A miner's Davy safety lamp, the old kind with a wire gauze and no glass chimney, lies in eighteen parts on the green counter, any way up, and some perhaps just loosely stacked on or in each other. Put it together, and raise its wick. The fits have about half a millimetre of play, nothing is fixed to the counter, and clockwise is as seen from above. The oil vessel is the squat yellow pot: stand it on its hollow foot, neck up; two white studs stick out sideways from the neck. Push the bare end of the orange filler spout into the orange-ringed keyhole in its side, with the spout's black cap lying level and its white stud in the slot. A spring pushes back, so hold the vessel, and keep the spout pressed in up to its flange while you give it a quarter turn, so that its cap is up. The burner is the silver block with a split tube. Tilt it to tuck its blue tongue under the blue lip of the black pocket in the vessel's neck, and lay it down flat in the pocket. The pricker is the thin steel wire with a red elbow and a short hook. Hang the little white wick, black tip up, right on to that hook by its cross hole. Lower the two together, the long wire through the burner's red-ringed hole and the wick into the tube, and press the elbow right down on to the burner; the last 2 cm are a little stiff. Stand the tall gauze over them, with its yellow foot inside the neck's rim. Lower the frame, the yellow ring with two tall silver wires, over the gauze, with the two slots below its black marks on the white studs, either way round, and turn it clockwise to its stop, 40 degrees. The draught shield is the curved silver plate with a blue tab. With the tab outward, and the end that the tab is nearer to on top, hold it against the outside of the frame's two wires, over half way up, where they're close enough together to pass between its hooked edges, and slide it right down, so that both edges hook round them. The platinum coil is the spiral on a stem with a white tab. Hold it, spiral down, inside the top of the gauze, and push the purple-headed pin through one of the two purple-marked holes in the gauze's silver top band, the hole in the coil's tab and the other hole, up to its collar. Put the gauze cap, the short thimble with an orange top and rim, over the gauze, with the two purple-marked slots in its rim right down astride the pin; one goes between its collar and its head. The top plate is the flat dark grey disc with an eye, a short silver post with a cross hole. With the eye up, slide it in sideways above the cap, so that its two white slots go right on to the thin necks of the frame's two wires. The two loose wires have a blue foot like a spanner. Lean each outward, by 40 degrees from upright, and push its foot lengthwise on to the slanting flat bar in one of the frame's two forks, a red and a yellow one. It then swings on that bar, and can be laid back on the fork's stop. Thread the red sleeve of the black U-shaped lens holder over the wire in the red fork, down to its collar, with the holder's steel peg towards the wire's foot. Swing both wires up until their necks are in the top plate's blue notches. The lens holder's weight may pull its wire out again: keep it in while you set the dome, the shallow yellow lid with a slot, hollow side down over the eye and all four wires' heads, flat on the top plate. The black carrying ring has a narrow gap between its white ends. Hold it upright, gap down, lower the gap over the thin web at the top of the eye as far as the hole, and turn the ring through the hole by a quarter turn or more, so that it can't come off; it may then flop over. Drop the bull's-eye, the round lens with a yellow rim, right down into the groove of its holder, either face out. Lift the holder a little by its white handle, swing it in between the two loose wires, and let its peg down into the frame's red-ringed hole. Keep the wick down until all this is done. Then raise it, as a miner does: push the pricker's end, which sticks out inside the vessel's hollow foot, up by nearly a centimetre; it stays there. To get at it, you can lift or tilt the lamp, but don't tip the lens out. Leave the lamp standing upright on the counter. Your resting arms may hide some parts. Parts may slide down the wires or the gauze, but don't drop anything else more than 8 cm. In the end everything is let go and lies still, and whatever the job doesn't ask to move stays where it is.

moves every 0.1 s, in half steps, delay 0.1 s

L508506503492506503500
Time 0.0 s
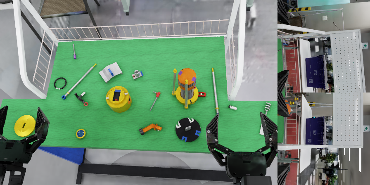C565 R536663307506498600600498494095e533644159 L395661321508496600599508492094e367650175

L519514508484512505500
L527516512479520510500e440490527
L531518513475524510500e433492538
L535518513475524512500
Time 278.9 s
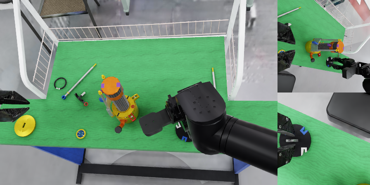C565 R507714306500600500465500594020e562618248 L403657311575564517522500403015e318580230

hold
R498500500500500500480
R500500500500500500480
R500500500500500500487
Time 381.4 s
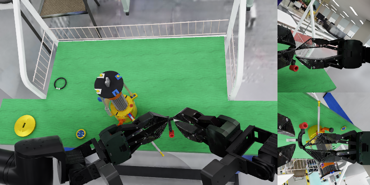C565 R497678304428549549487421560019e578601209 L493672302585523547513577438006e355636273

hold
hold
R502502500502500500481
R500500500502500500481
R500500500500500500488
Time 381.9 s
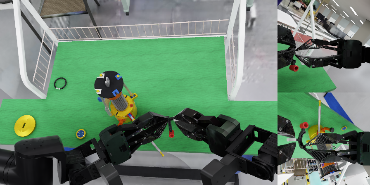C565 R497678304428549549486420559006e578601209 L493672302585523547513578438006e355636273

R500500500498500500495
R500502498498500500495
R500500500500500502495
hold
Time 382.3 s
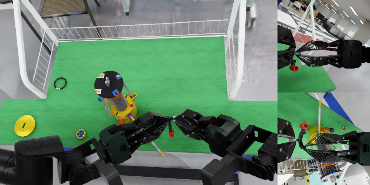C565 R498678304428549549486421559007e578601209 L493672302585523547513578438006e355636273

hold
hold
hold
L500500500500500500514
L500500500500500500509
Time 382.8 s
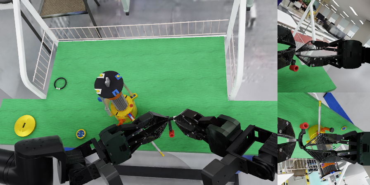C565 R498678304428549549487421559007e578602209 L493672302585523547513578438007e355636273

L500502500500500500506
hold
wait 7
R496508496504492504495 L479494488
R491516493509486509495 L460488477
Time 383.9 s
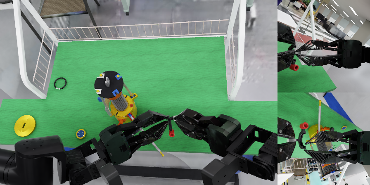C565 R496679303424546547486419557007e577606210 L491672301585523547513578438014e352635271

R495522492515482513495 L451488472
R495526486519478514495 L452488474
R499522486517480513495 L447508484494508502500
R503514490515482511495 L442526497491516507500
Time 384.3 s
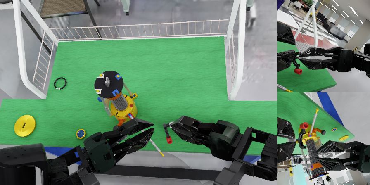C565 R494683300415534540487412545007e575615213 L482671296587524543511576436014e344630267

R503508492515484509495 L441532511493514509500
R503504492515486509495 L439532515493512509500
R503500488515486509495 L437532513491512511500
R503500486515486509495 L431534518491512511500
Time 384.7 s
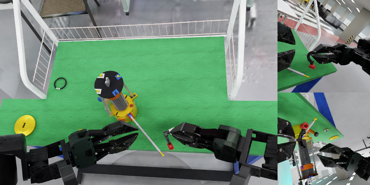C565 R494685295407523530488406533007e572623217 L468679297589534530497571430014e334622260

R503498494510492505495 L455520514495508506500e478486476
R503494490508492505495 L451522518495506508500e480488476
R502490478513486507495 L445524513493510511500
R500490476515484507495 L430530524491510513500
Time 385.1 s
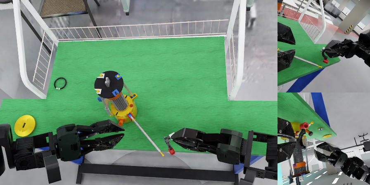C565 R494684291404516523490404524007e570626219 L457684298589542521486566426014e329618256

R501492488510490505495 L453516520495506506500
R493500485508490503495 L452516522497506508500
R484506475512484503495 L443520515493510513500
R477506470512482505495 L428524526493508515500
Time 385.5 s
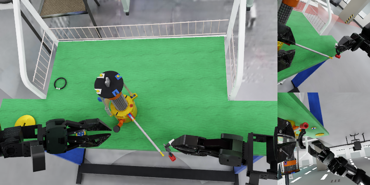C565 R492685286402512515490402516007e569628221 L446689301586549512476561424014e327615254

R484502481508488503495 L453514520497504508500
R493502493504496502495 L452514520497504508500
Re496508498 L441516513493508513500
L426522524493508517500
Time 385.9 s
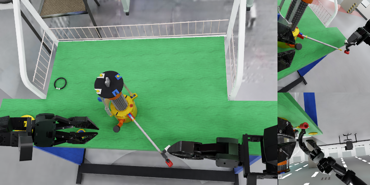C565 R490685284401510512491401513007e568629222 L436692303583555506468556423014e326613253

L453512518497506510500
L452512520497504510500
L441514513493506513500
L428518522495506516500e498502496
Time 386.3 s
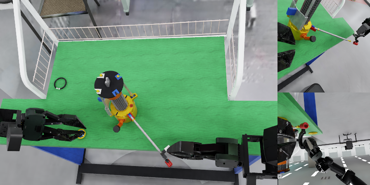C565 R490685284401510512491401512007e568630221 L423696305577564497457548423014e326612253

L451512516497504512500e500506496
L451512512497504512500
L441516509495508514500
L429516518495506516500
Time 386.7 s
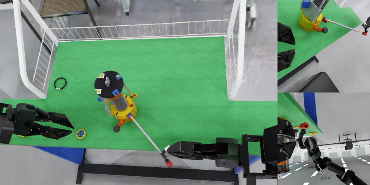C565 R490685284401510512491401512007e568630221 L413700306570571492450541424014e326612253

L453508514499504512500
L453508512499504512500
L439512509497508516500
L427516514498506520500
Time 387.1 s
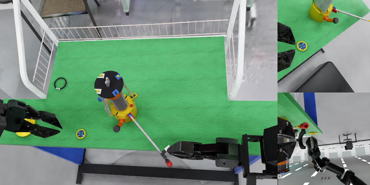C565 R490685284401510512491401512007e568630221 L401703308562578487442534426014e326611254

L453510512499504514500
L453508510499504514500
L441512509498506520500
L429514512498506522500
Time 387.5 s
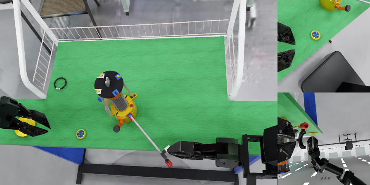C565 R490685284401510512491401512007e568630221 L389705309550585483435524428014e327611255

L455508510499504514500
L453508512501502516500
L439512513500504522500
L435510517500504522500e504508504
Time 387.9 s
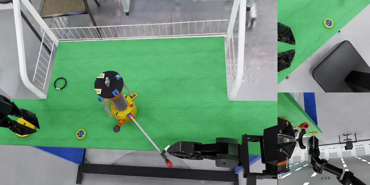C565 R490685284401510512491401512007e568630221 L377708311537591481430514430014e327610256

L457506514501502514500e502508500
L469504515501500510500
L467504517501500512500
L472502520501500512500
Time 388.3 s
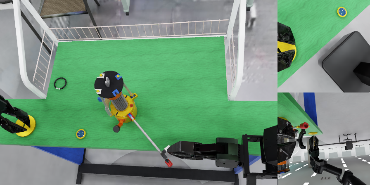C565 R490685284401510512491401512007e568630221 L368710314527594480428506431014e328611258

L477500516501498510500
L481500514501498508500
L483500511500500506500
L487500511500500506500
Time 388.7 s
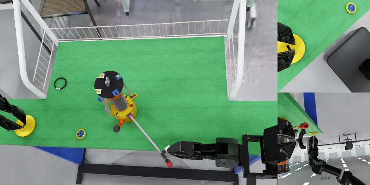C565 R490685284401510512491401512007e568630221 L365710316522596481428503431014e329611259

L487500509500500506500
L487500509500500506500
L487500509
L493500507
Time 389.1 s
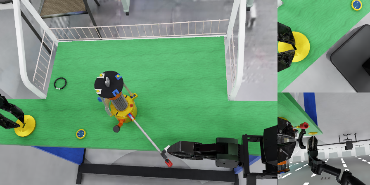C565 R490685284401510512491401512007e568630221 L362711317518596480427500431014e329611260

L496498504
hold
hold
L500498502500500502540
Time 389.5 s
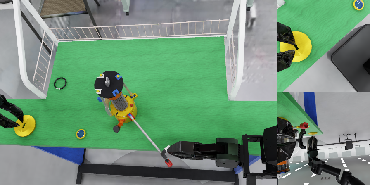C565 R490685284401510512491401512007e568630221 L362711317518596481428500431014e329611260

L500498502500500502540
L502498500502500500540
L500500500502500500540
L498500500500500500540
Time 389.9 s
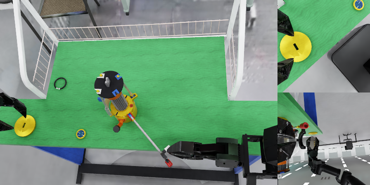C565 R490685284401510512491401512007e568630221 L362711317518597481427500431070e329611260

L500500502500500500530
L500500500500498500517
L502498500500498500506
hold
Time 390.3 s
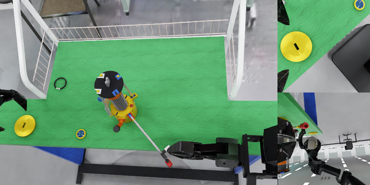C565 R490685284401510512491401512007e568630221 L362711318517597481428500431094e329611260

hold
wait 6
L502516500
L504528498
L503532492
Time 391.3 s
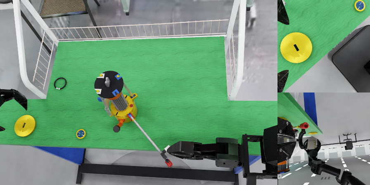C565 R490685284401510512491401512007e568630221 L363713318518597482428500431094e330612260

L503526494500502500500
L504520496
L503518494
L501518494
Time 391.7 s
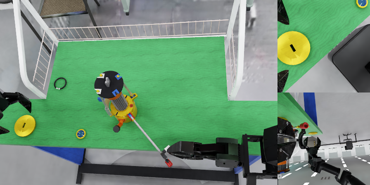C565 R490685284401510512491401512007e568630221 L363717317518597482428500431094e331613261

L501518494
L501518494
L502514496
L500508496
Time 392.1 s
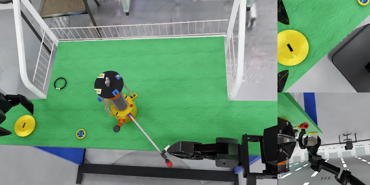C565 R490685284401510512491401512007e568630221 L364719316518597482427500431094e331614261

L500504498
L500504498
L498504498
L498504498
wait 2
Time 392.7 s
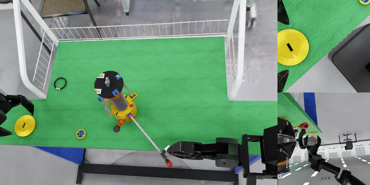C565 R490685284401510512491401512007e568630221 L363720316518597482427500431094e331614261

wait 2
L502500498500500500460
L500500500500500500460
L500500500500500500460
L500500500500500502460
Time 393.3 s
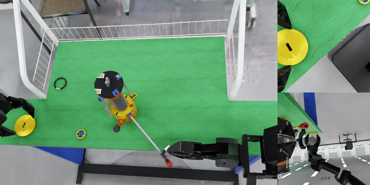C565 R490685284401510512491401512007e568630221 L363720316518597482428500431080e331614261

L500500500500500500460
L500500500500500500460
hold
hold
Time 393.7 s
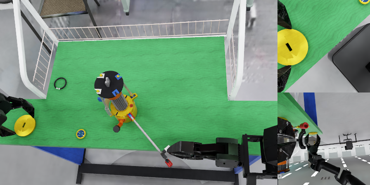C565 R490685284401510512491401512007e568630221 L363720316517597482427500431080e331614261

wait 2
L500484500
L500470500
L502456504
L504450506
L502468506
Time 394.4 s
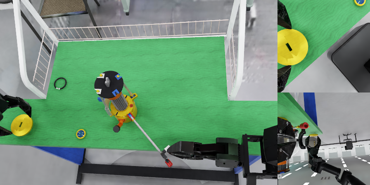C565 R490685284401510512491401512007e568630221 L363712316517597481428499431080e329612259

L502488504
L502496502
L500496502
L500496502
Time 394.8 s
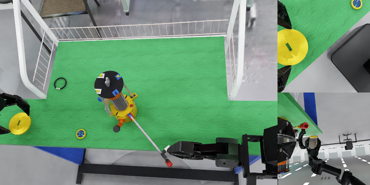C565 R490685284401510512491401512007e568630221 L364711316517597481427500431080e328610258

L500496502
L500496502
L500496502
L500496502
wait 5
L524478500
L548456500
L577436504500500498490
L587428503
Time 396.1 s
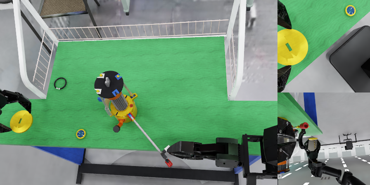C565 R490685284401510512491401512007e568630221 L374702316517597481429499430080e328608259

L593426504502500500490
L595428504502498500490
L597430504
L595430508502500500490
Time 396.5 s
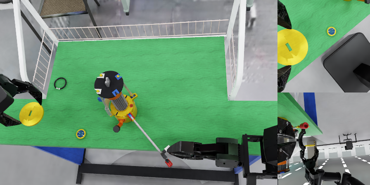C565 R490685284401510512491401512007e568630221 L390689317517597481430499428080e330606262

L595430510
L595430510502498500490e534504543
L595432510e540504547
L595434510502498498490
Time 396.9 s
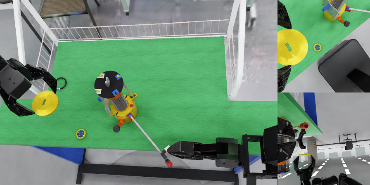C565 R490685284401510512491401512007e568630221 L412673319518597482432499427080e338605272

L593432512
L592430514502498500490
L592430514500496500490
L590430517
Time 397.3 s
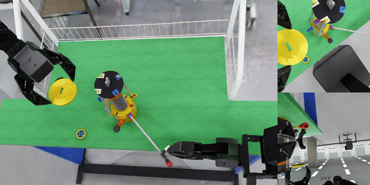C565 R490685284401510512491401512007e568630221 L429660321518597483433499426080e348602281

L579444513502496500490
L567460510e553460532
L557468507500496502490e548458526
L537478509
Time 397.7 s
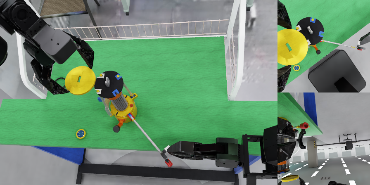C565 R490685284401510512491401512007e568630221 L444650323518597484435499424080e359597288

L534496503
L532510503
L534512503
L524510504500498500490e519484506
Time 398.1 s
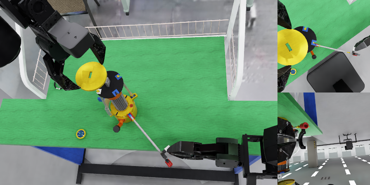C565 R490685284401510512491401512007e568630221 L451650324518597484435499424080e365594291

L520510502e514480505
L514504505
L514506503502498500490
L514506503
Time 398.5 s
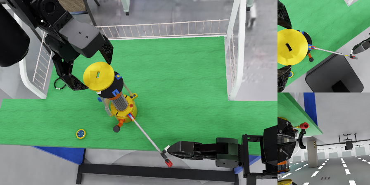C565 R490685284401510512491401512007e568630221 L454651324518597484436500423080e369592292

L514506501
L514506501
L508506501
L502506502e506490501
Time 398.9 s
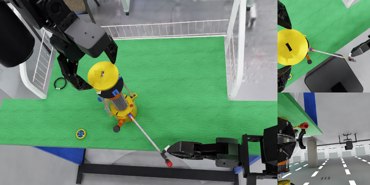C565 R490685284401510512491401512007e568630221 L457651324519597485436500423080e370592293

L500504502e504490500
hold
hold
hold
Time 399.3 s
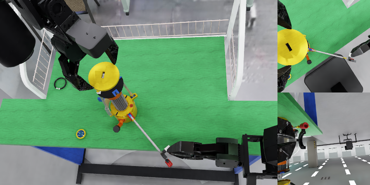C565 R490685284401510512491401512007e568630222 L457652324518597485437500423080e370591293

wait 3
R496500504
R495502508498500498495
R491502513
R491500515500502498495
R491500511
